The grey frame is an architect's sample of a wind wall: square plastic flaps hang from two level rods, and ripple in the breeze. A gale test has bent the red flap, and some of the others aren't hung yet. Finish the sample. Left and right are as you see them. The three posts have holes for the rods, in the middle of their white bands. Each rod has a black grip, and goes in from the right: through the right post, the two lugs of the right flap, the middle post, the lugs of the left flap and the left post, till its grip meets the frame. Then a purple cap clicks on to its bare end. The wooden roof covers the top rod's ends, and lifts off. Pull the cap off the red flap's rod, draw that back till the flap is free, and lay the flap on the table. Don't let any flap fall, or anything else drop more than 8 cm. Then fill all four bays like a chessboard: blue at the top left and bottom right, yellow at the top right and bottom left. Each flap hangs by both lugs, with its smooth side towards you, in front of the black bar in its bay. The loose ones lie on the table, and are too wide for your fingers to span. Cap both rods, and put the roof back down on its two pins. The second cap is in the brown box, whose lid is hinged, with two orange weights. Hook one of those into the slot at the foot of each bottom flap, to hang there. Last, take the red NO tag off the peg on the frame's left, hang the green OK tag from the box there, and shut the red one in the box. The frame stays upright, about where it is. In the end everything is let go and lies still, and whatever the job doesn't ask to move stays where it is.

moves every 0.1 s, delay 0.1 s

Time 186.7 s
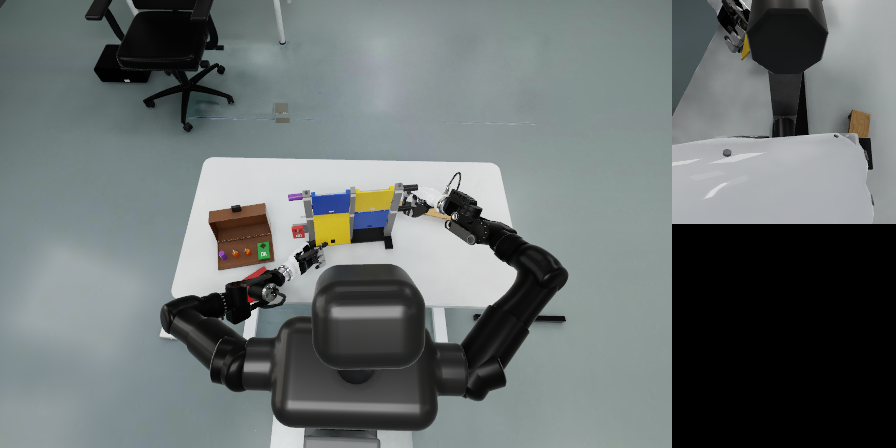C562 R552753397425565495491497600017e607682318 L493769375576456548494569572002e405725305

L501503502504500500500
hold
L500501501500500500528
L500501501500499500528
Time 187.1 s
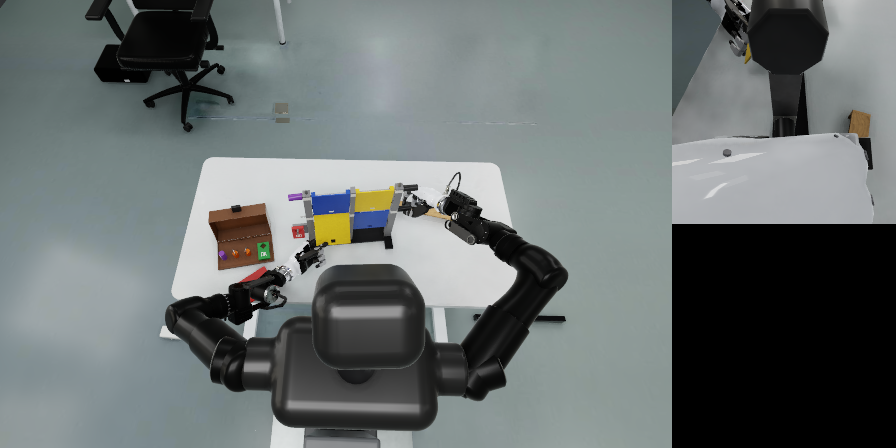C562 R552753397425565495491497600017e607682318 L493770376576454546494565576008e406727305

L499500501500499500517
L499500500500500500505
hold
hold
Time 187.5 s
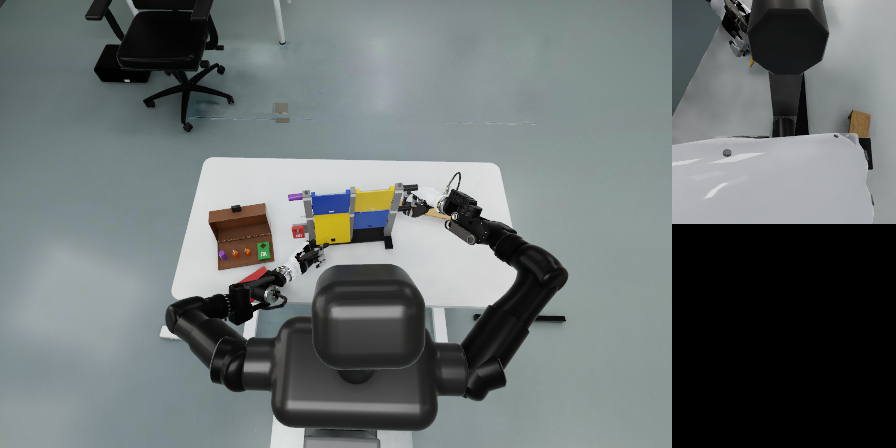C562 R552753397425565495491497600017e607682318 L493770376576454546494565576022e407728305

hold
L500502498
L500504496
L500505495
L501505495
L501505495
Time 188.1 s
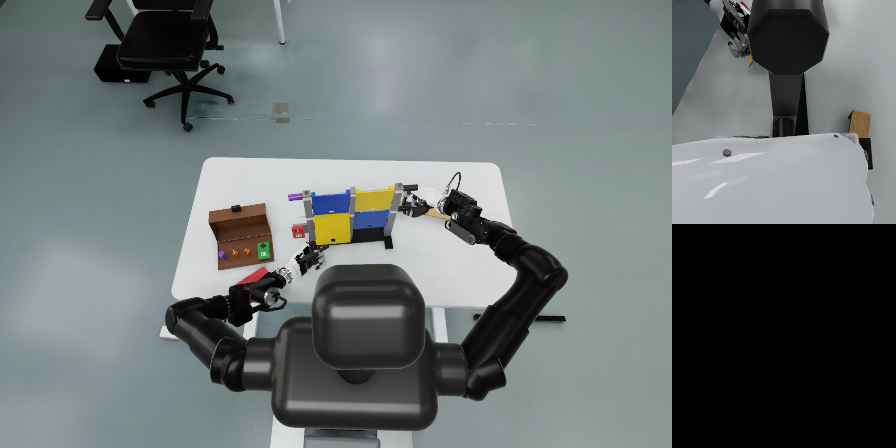C562 R552753397424565495491497600018e607682318 L493771374576454546494565576022e407728304

L500505495
L500504497
L501499493500500500512
L501495489500500500512
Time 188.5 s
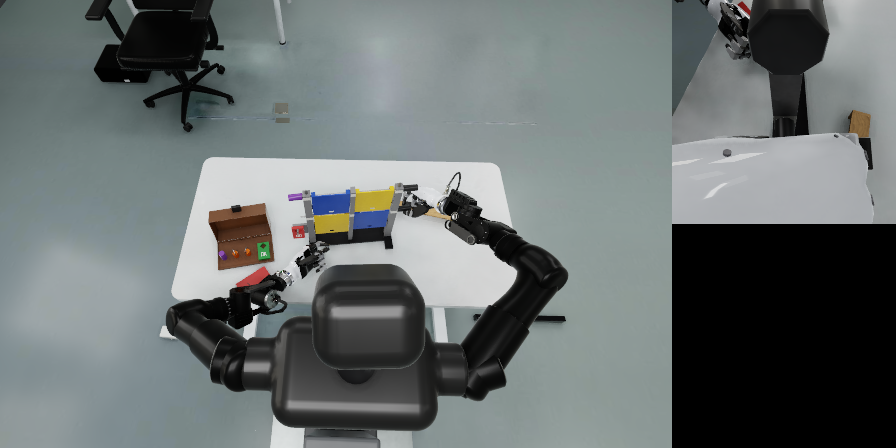C562 R552753397424565495491497600018e607682318 L493772373576454546494565576024e406729304

L500494489500500500508
L499497495
L499499498e499503495
Le499503495
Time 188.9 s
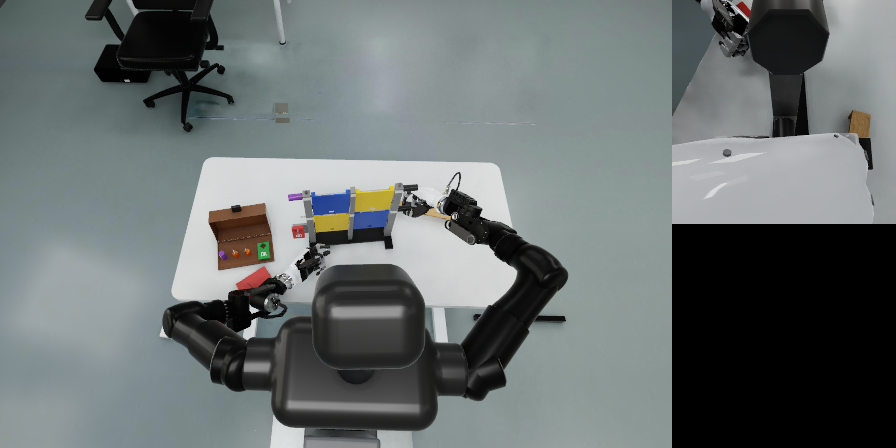C562 R552753397424565495491497600018e607682318 L493770370576454545494565576031e405728302

L499502499
hold
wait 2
L501499500e500500500
L502496499502502501500e499499499
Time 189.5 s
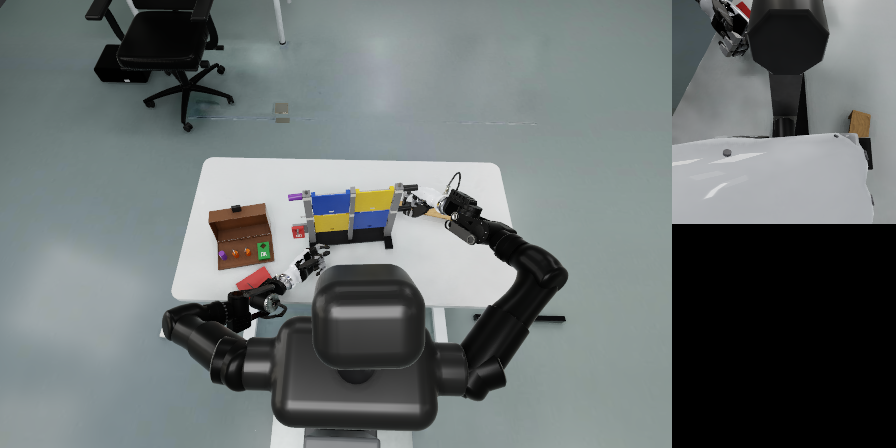C562 R552753397424565495491497600018e607682318 L493770369576454546494565576031e405728301

L504491497505505501500e497498499
L504488495507508503500e496495498
L503487494508511505500e494493498
L502486492509513507500e493492497
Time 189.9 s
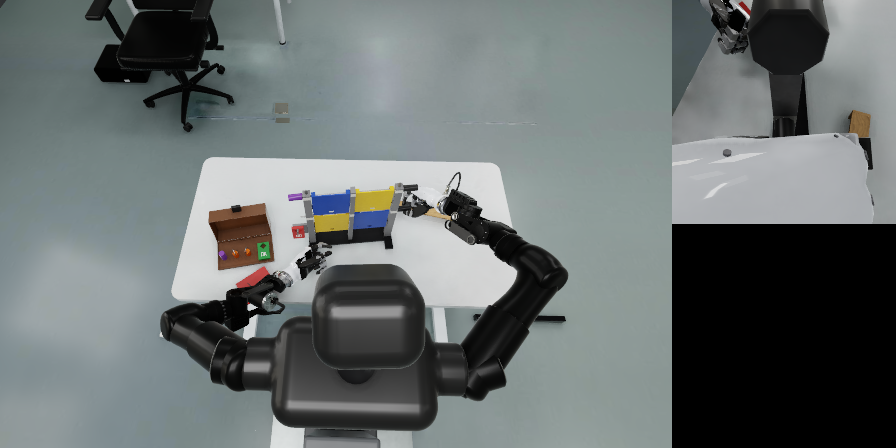C562 R552753397424565495491497600018e607682318 L495766368582454534499559581031e404727301

L501488489511514509500e492491497
L500492486512515512500e492490497
L496498486513516516500e491489496
L491503487513516519500e491488496
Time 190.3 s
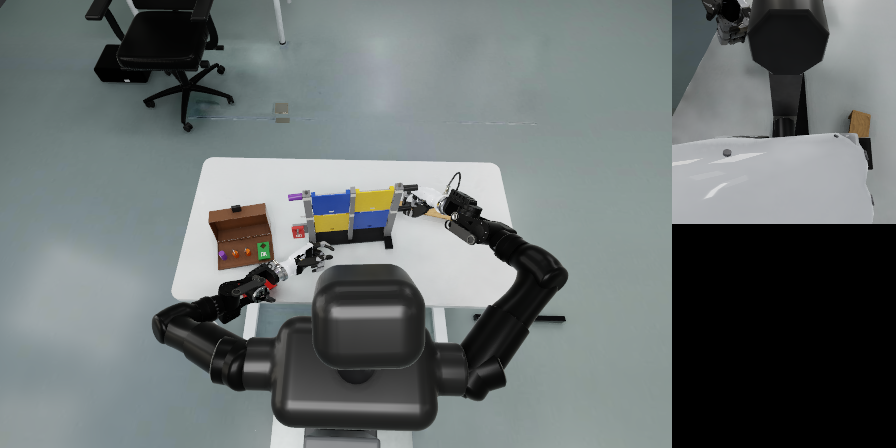C562 R552753397424565495491497600018e607682318 L496762362593464508510545589031e401724299

L484510488513516522500e491487495
L476516491514515525500e491486495
L467521496514513528500e491486495
L459523502513511531500e491486495
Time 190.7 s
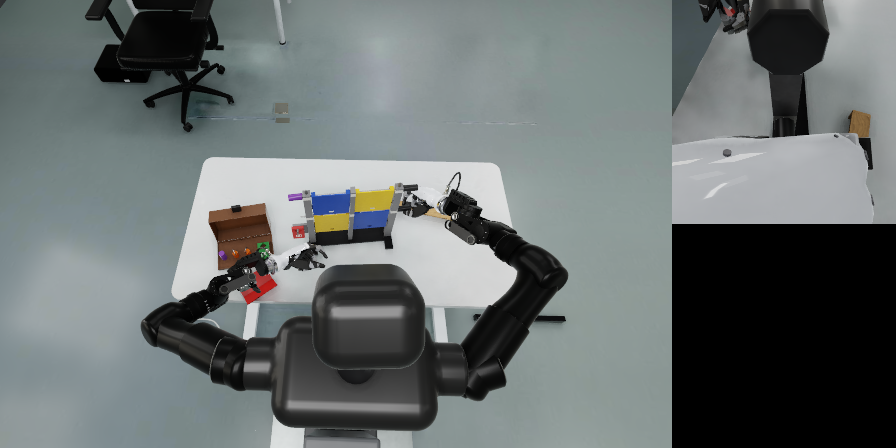C562 R552753397424565495491497600018e607682318 L489768358598499481518532593031e397719298

L450523508512509532500e492486495
L442520514512507533500e492486495
L436515520513504534500e493486495
L433508523512502533500e494486495
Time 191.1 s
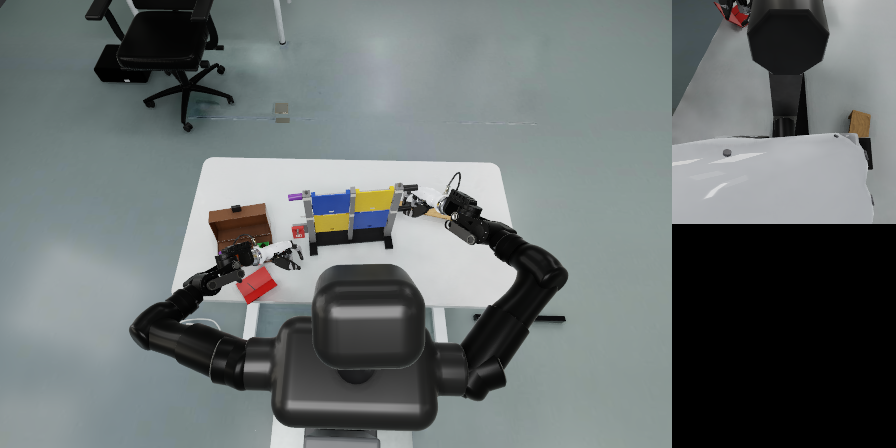C562 R552753397424565495491497600018e607682318 L467777362583549474516523596031e394714295

L432500524511501531500e494487495
L434493524511499529500e495489495
L439489522510498526500e496490495
L447487518508498522500e496491496
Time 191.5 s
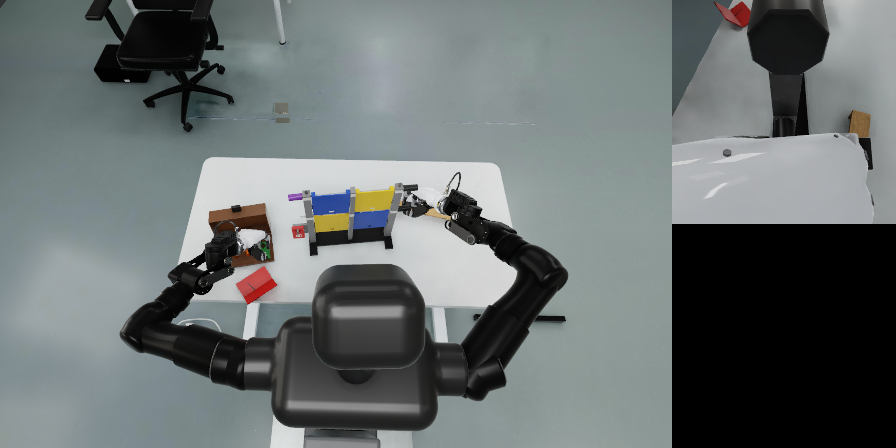C562 R552753397424565495491497600018e607682318 L439777372553584485508513599031e392709293

L457486514506497517500e497493497
L469487511505498512500e498495497
L482491506503499507500e499497498
L493497501501499503500e499498499
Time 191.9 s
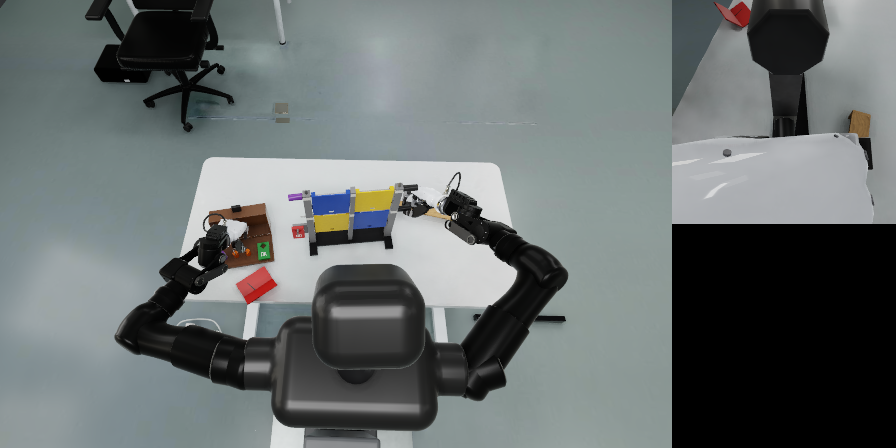C562 R552753397424565495491497600018e607682318 L422771377532595494502506600031e391707292

hold
hold
hold
hold
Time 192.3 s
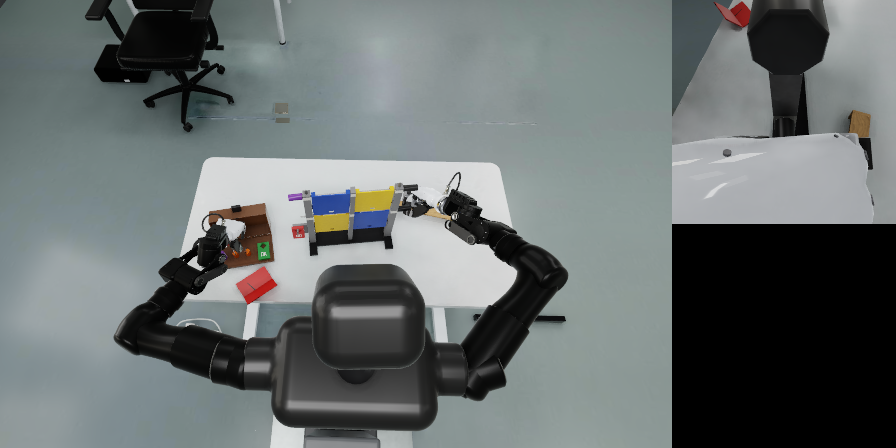C562 R552753397424565495491497600018e607682318 L422772377531595494502506600031e391707292

hold
L498502500500500502500e500501500
L490509499500500507500e501507499
L481518498501500512500e503514498
L475524495501500516500e504519496
L471526492501499518500e505522495
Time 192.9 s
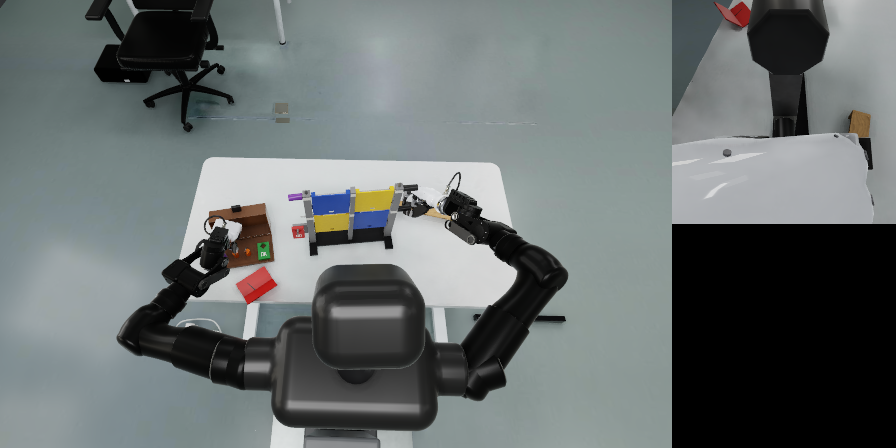C562 R552753397424565495491497600018e607682318 L414776377514599496501503600031e392711291

L472523491501498518500e506523494
L476519491501498517500e506522493
L483514493501499513500e505518494
L490510494501499507500e504511495
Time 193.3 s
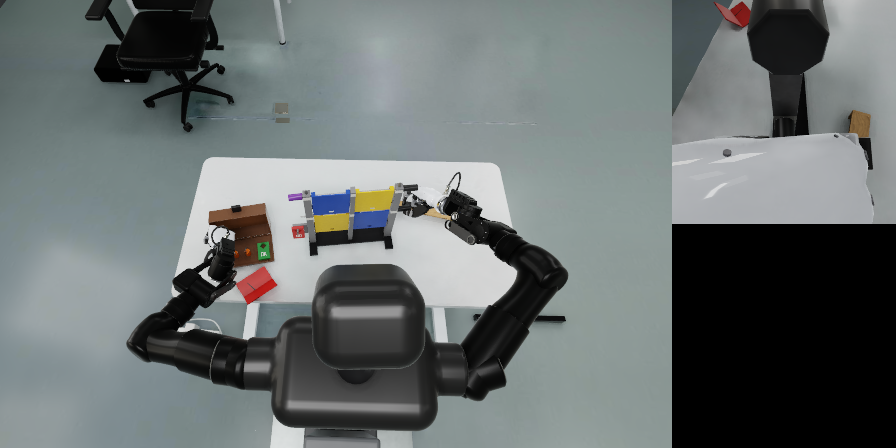C562 R552753397424565495491497600018e607682318 L404781375491600499499501600031e394717289

L496505496e502505497
L499502498
hold
hold
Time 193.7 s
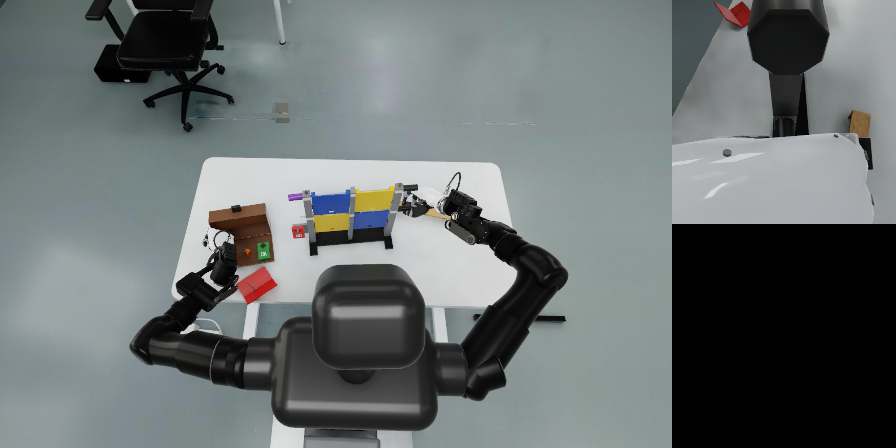C562 R552753397424565495491497600018e607682318 L403783374487599500498500600031e394720288

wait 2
L499507500
L498512500
L498514499
L499513499
L499513499e505510498
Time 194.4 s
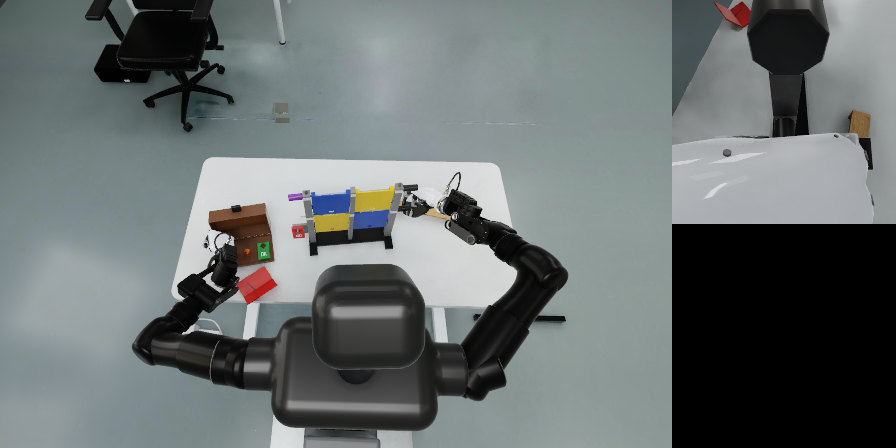C562 R552753397424565495491497600018e607682318 L402787374487599500498499600031e395721288

L499509499e504509497
L500506498499500500466
L499503498499500500466
L499502499499500500487
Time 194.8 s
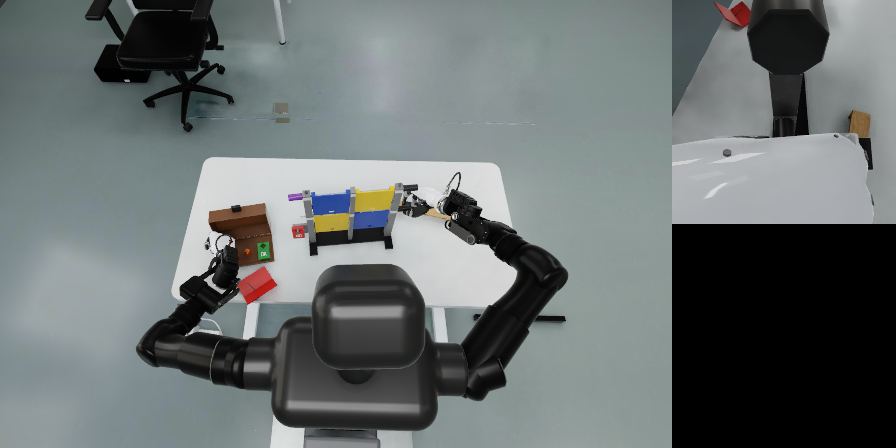C562 R552753397425565495491497600018e607682318 L402789374487599500499500600018e396723288

L499501499499500500487
L499501499499500500487
L499495499
L499490499
L499485501
L499484501
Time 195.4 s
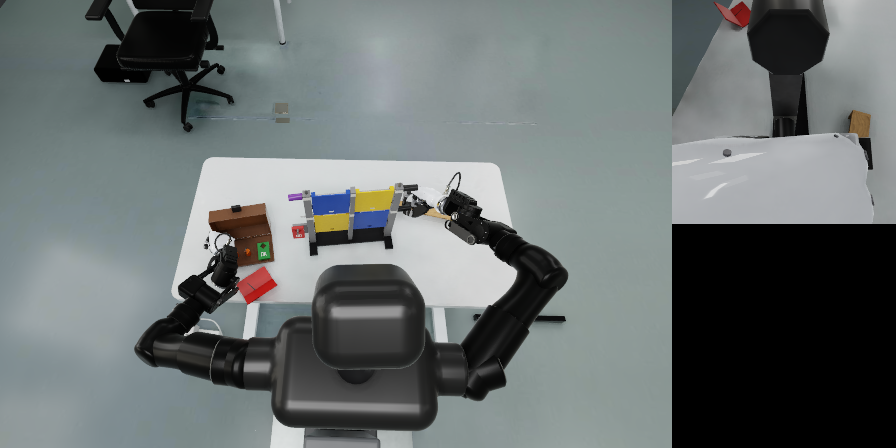C562 R552753397425565495491497600018e607682318 L402787374487599499499501600018e395722287

L499483501
L499484501
L499488501e499500497
L499494501e501502498
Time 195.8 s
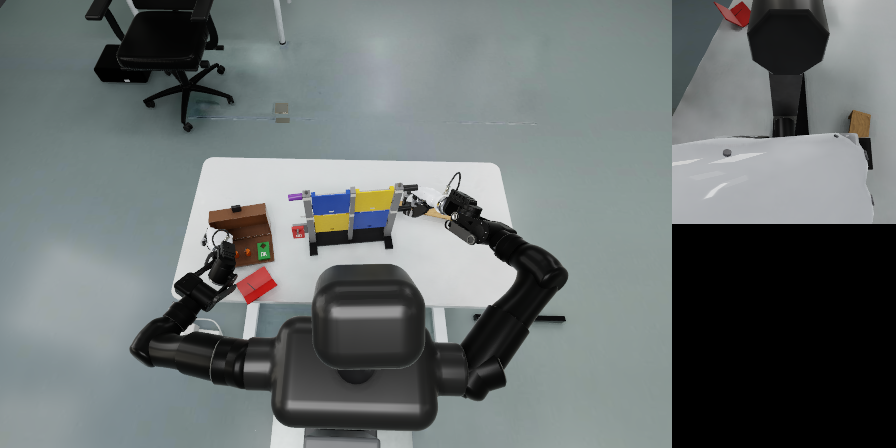C562 R552753397425565495491497600018e607682318 L402781374487599499499500600018e394720287

L501502498
L501502498
hold
hold
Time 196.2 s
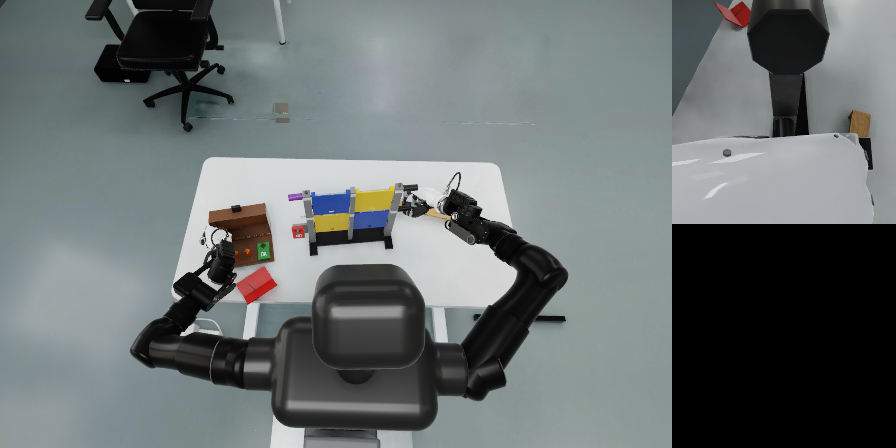C562 R552753397425565495491497600018e607682318 L402780374487599500499500600018e394720286

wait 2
L501499498500500497490e498497497
L504493495500500488490e493488490
L508482494501501480490e488477482
L512472493502503479490e486470480
L515468495503505482490e488470482
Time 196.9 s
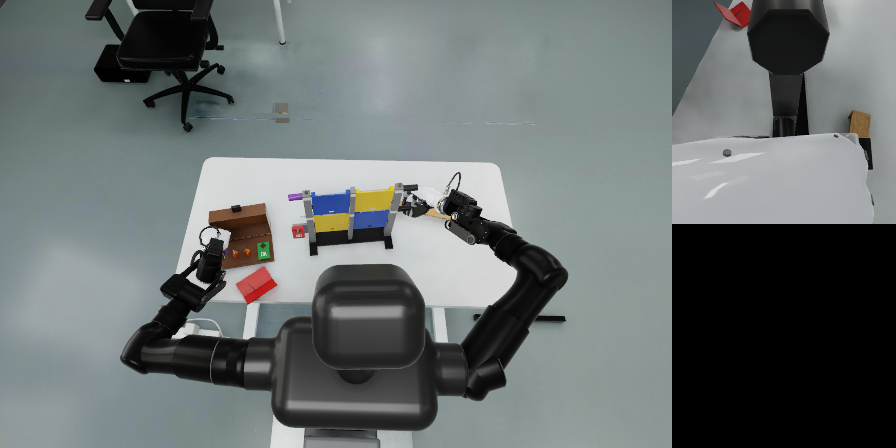C562 R552753397425565495491497600018e607682318 L406775373509600501500499600018e392715283

L510476497503505489490e493478488
L502490497501502497490e497489494
L498499498
hold
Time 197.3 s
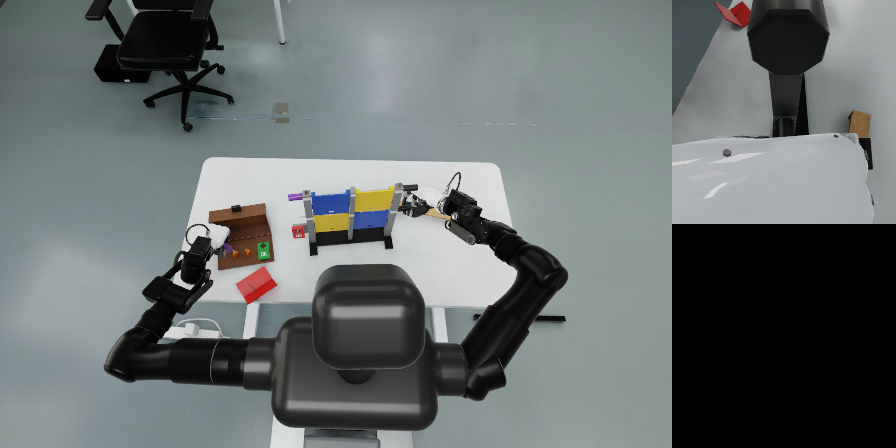C562 R552753397425565495491497600018e607682318 L410767372523597504505495600018e389708278

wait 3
L513504503500500492490e502506501
L550510510500501471490e507523505
L591504520503503448490e515542511
L610483531507503435490e524553517
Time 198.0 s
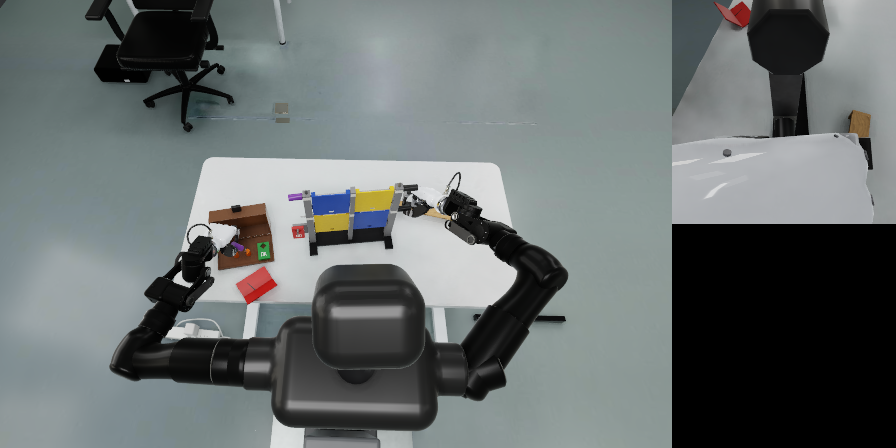C562 R552753397425565495491497600018e607682318 L424769375550587503504493600018e391714280

L601460537510501434490e531554520
L574450535511498444490e532545519
L542463523508498464490e524529513
L517485510503499485490e512513506
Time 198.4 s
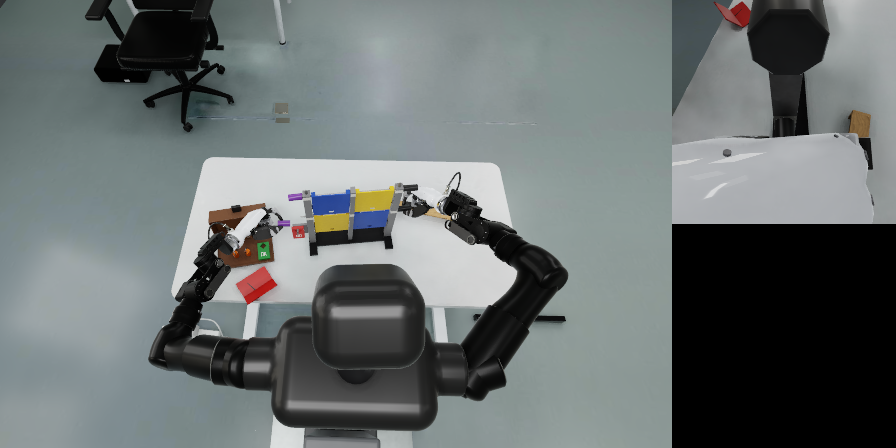C562 R552753397425565495491497600018e607682318 L459753388598517511493478597018e401731286

L504497503501500496490
hold
hold
hold
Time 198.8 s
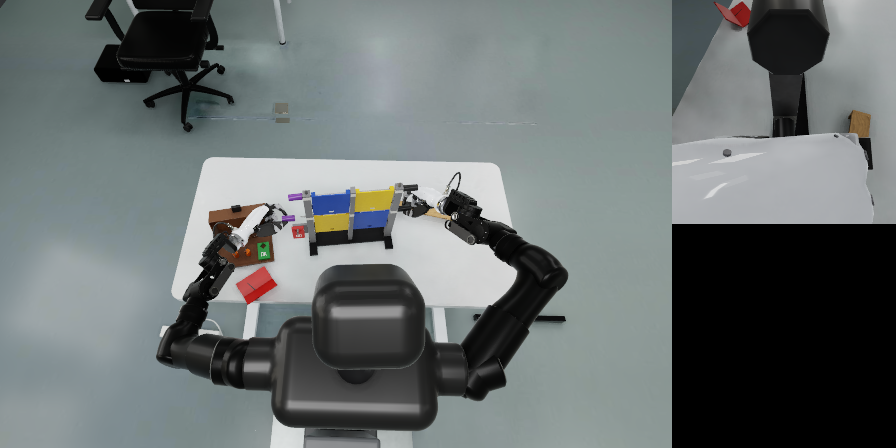C562 R552753397425565495491497600018e607682318 L460752389598513511492478597018e403734288

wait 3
L504499501
L507498502
L507497501
R499500500 L507498500
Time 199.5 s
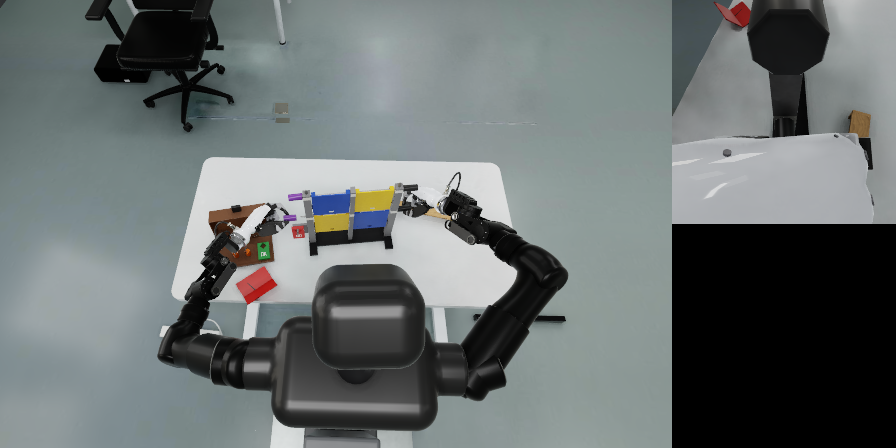C562 R552753397425565495491497600018e607682318 L462752390598513511492478597018e403734288

L507499500
L506499500
L506499500
L506499500
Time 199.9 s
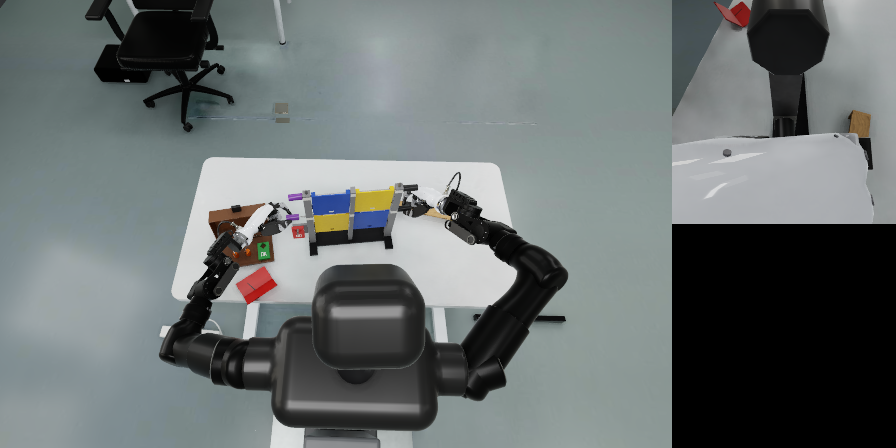C562 R552753397425565495491497600018e607682318 L464752390598513511492478597018e404735289

R499500500 L507499500
R499500499 L506499500
R499500499 L506499500
R499500499 L505500500
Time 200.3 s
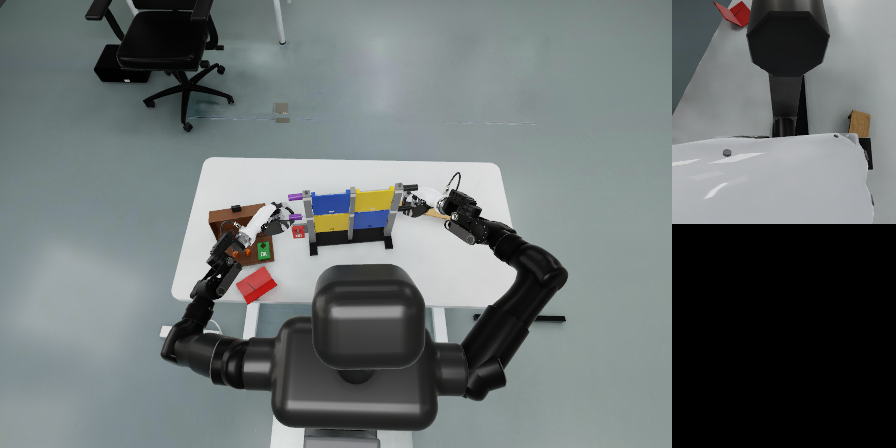C562 R552753397425566495491497600018e607682318 L466752390598513511492478597018e405735289

L505500500
L505500500
R499500499 L505500500
L505500500
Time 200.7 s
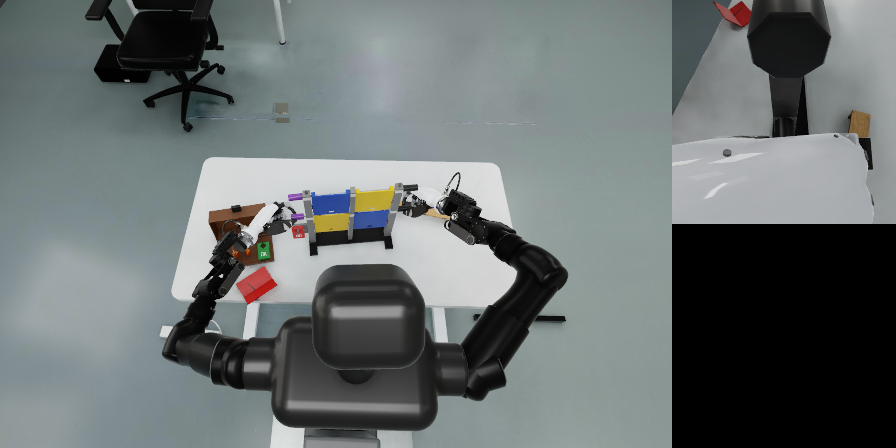C562 R552753397425566495491497600018e607682318 L468752390599513511492477597018e405736290

R499500500 L505501500
R499500500 L505501499
R498500499 L504500499
L505500498
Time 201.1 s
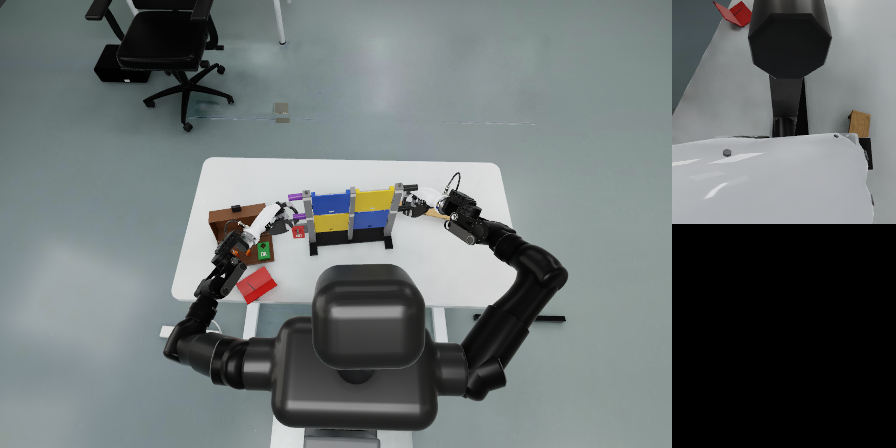C562 R552753397425566495491497600018e607682318 L469752390598513512492477597018e406736290

L505500498
L504501498
R498500499 L504501497
R498500499 L504501497
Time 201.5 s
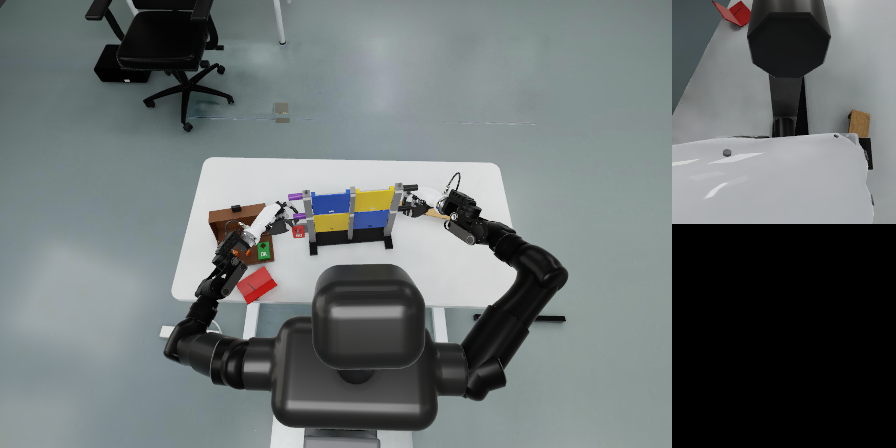C562 R552753397425566495492497600018e607682318 L469752391598513512491477597018e406736290

L504500497
L504500498
L504501498
L504501497
L504500497
L504500497
L504500497
L504501497
L504501497
R498500499500500500525 L504500498499501500525
R498500499500500500525 L504500498499501500525
R498500499500500500515 L504500497500501500516
R501501501 L501500499500500499505
R501501501
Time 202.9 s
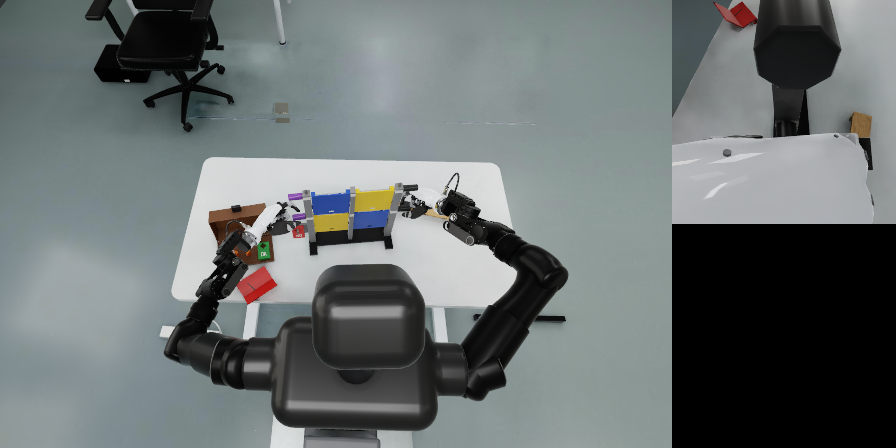C562 R551753397425566495491497600031e607682318 L470752390598513512492478597031e406736290

R502500501
R502500501
R502501501
R502501501
R502501501
R502500501
R506497502 L495496499
R511493502 L490493499
R515489503 L488492499
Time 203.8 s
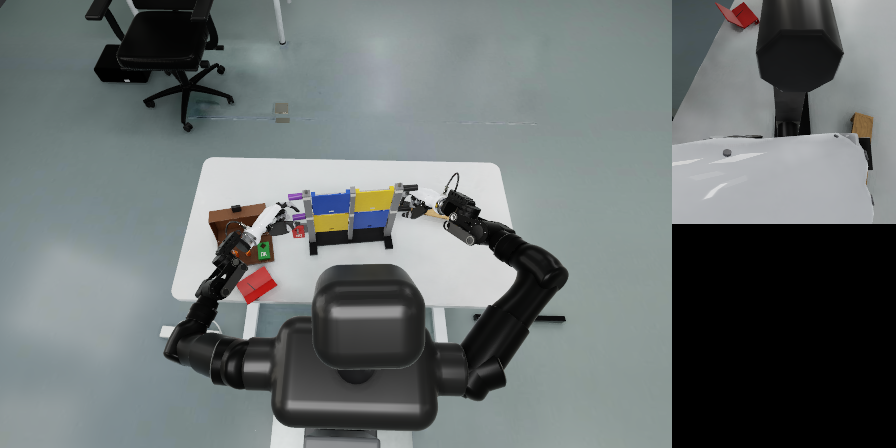C562 R551753396425565494490498600031e607681317 L469751390599512512491478597031e406736289

R517488504 L488493499
R517489504 L488492498
R512493504 L492495499
R508496504 L498498499
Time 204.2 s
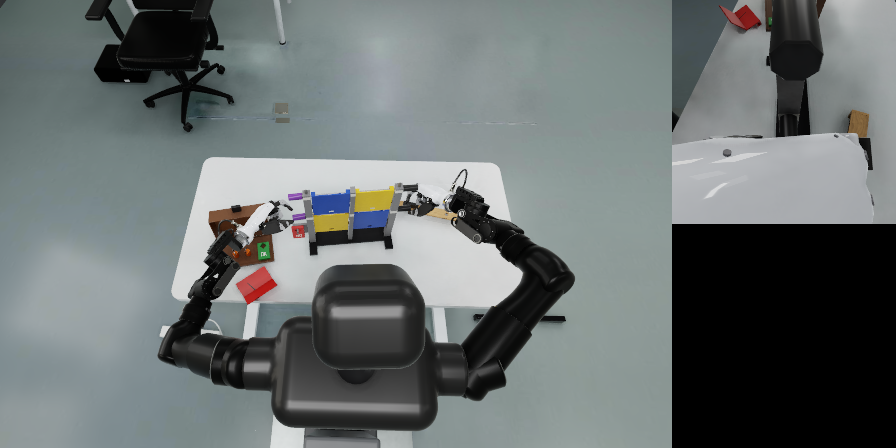C562 R556749397424565495491498600031e609680315 L464748389599512512491478597031e404734288

R505499502
R505499502
R504499502
R504499502
R504499502
R504499502
R504499502
R504499502
R503500502
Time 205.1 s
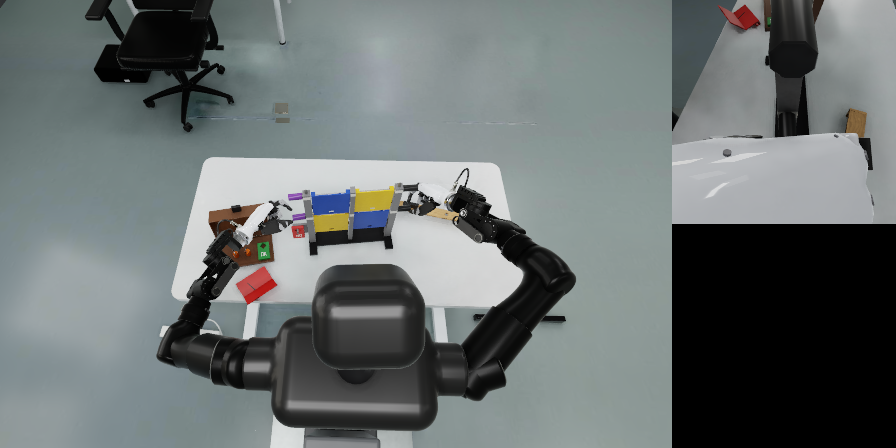C562 R556748397425565495491498600031e609680315 L464748389599513512491478597031e403734288

R502500502
R502500501
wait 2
R514503507501503497500
R528505513501505493500
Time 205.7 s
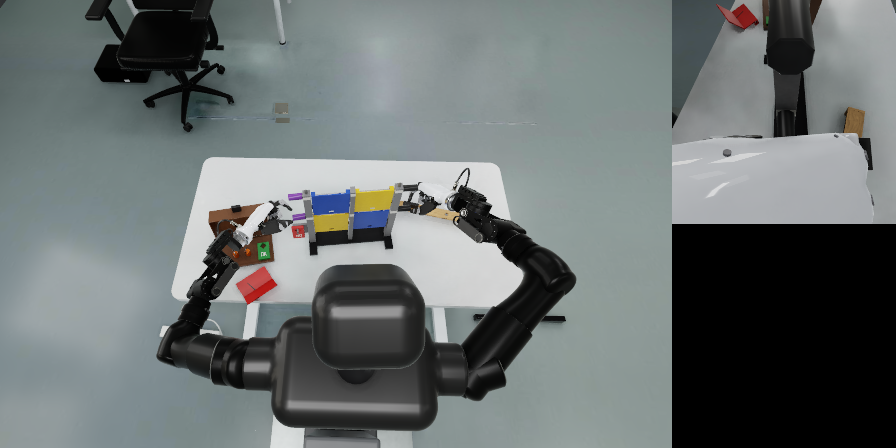C562 R559749398426567496492497600031e609680315 L464748389599513512491478597031e403734288

R530506514501506493500
R524512515501506492500
R522519518501507491500
R517519516501505493500
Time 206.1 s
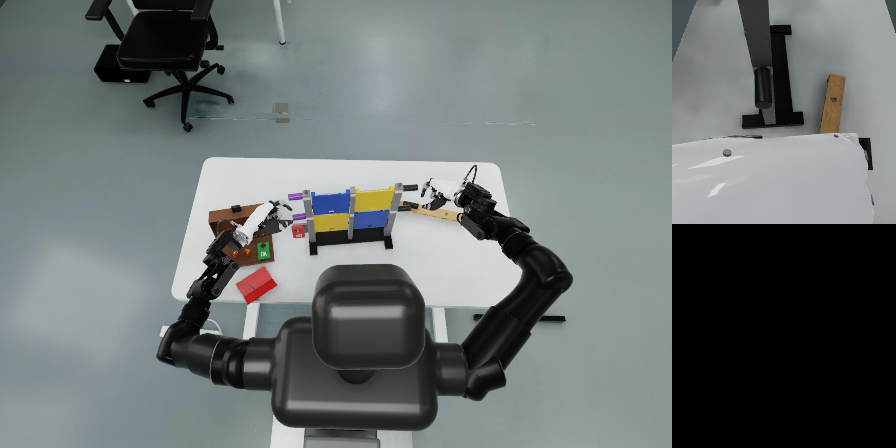C562 R570753405434575505502495600031e607681317 L464748389599513512491478597031e403734288

R506524514501504494500
R500531515500505493500
R495532513499504494500
R494532514500504495500
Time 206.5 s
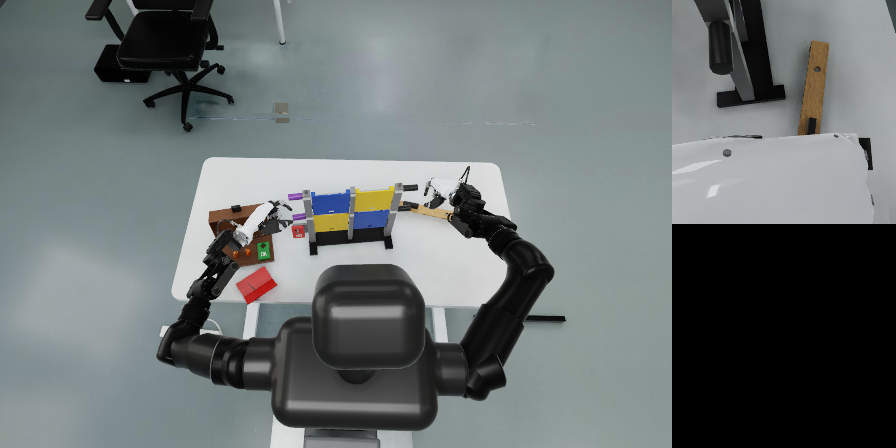C562 R572763412442581510508493599031e601687323 L464748389599513512491478597031e403734288

R495532514501504495500
R495531511500503495500
R496520506499502497500
R496516505500502497500
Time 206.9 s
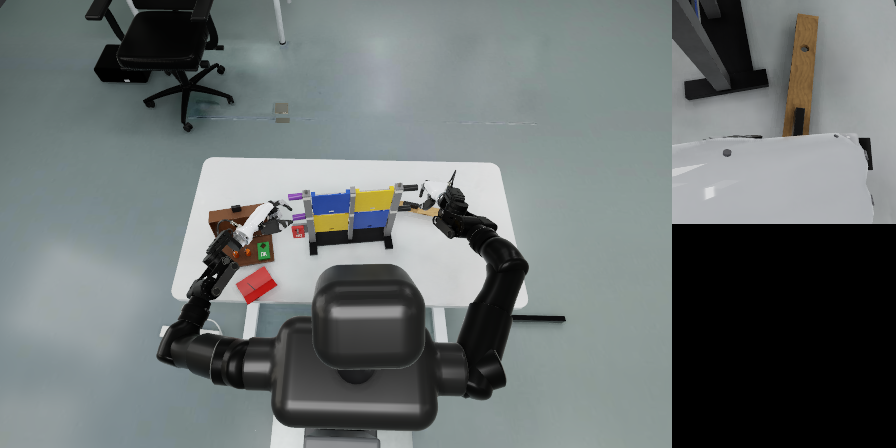C562 R571772416447584514512491599031e595694328 L464748389599513512491478597031e403734288

R498515507500502497500
R497516506500501498500
R497514504500501498500
R497512503
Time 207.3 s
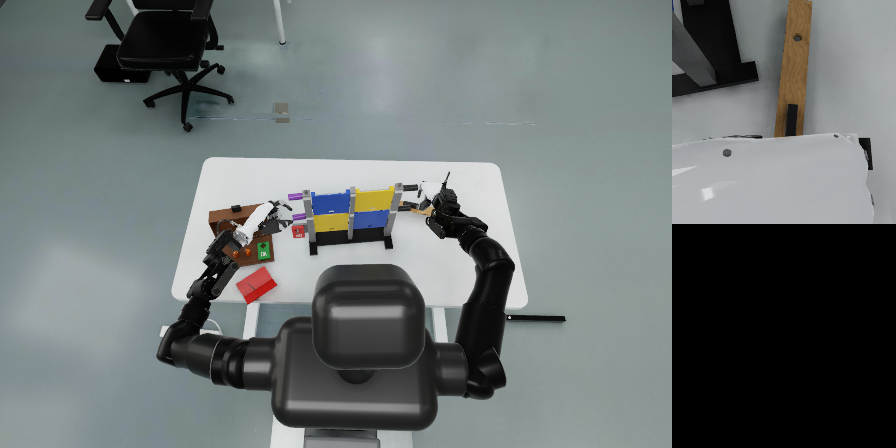C562 R571777419451585516514490598031e590698330 L464748389599513512491478597031e403734288

R498509503500501499500
R499508503500501499500
R498509502500501498500
R498509502
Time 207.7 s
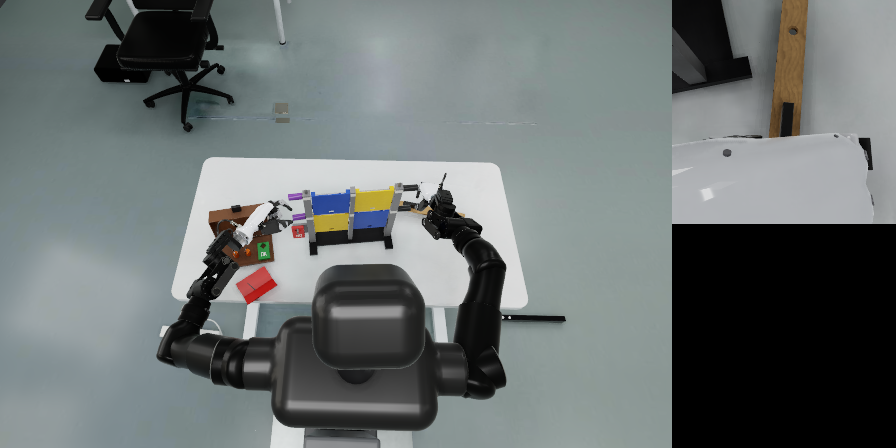C562 R571780420452586517515489598031e587702330 L464748389599513512491478597031e403734288

R498507502
R499504500
R499503499
R499502499
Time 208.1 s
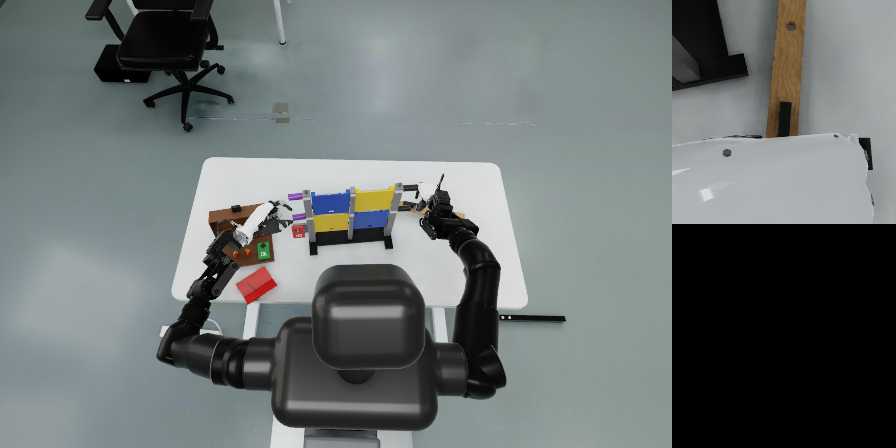C562 R570782421453587517516489598031e585704331 L464748389599513512491478597031e403734288

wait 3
R496508501
R493516503
R490519502
R490518501
